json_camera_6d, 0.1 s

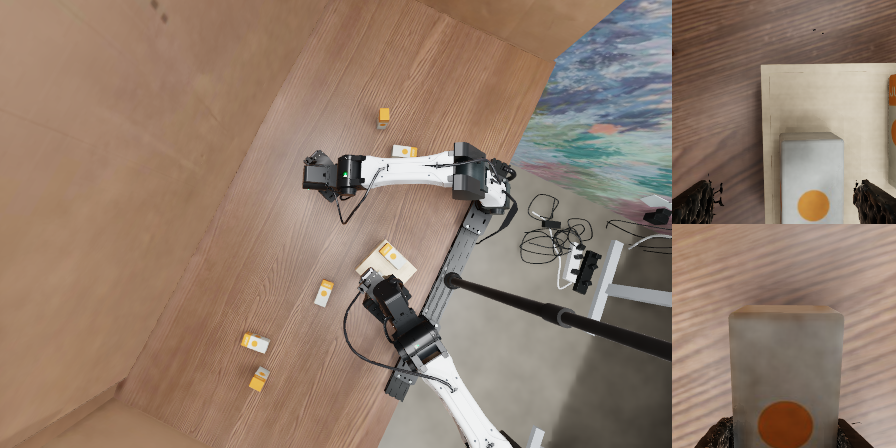R -18 -122 903, -20 -9 98, 69 -71 8, 36. L 115 174 818, -21 -24 95, 71 -70 -1, 60. Camera 964, 0 -7 -100
{"right": {"position": [-0.018, -0.122, 0.903], "rotation": [-0.690, -0.694, -0.207, 0.695, -0.715, 0.081], "gripper": 0.036}, "left": {"position": [0.115, 0.174, 0.818], "rotation": [-0.669, -0.672, -0.318, 0.712, -0.702, -0.015], "gripper": 0.060}}

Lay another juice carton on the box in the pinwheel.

{"right": {"position": [-0.001, -0.090, 0.872], "rotation": [-0.822, -0.506, -0.260, 0.498, -0.861, 0.101], "gripper": 0.025}, "left": {"position": [0.099, 0.185, 0.813], "rotation": [-0.561, -0.778, -0.282, 0.809, -0.588, 0.013], "gripper": 0.061}}
